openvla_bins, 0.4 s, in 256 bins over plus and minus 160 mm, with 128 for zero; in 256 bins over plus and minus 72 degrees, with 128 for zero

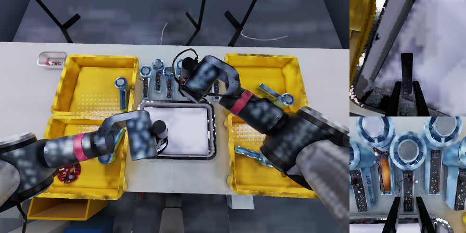R 80 -114 637, 1 -3 100, 100 4 -1, 28. L -89 115 598, 0 28 96, 86 -50 15, 19. Camera 622, 0 -28 -96

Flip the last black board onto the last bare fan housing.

128 128 122 128 128 128 149 129 127 128 128 128 128 0
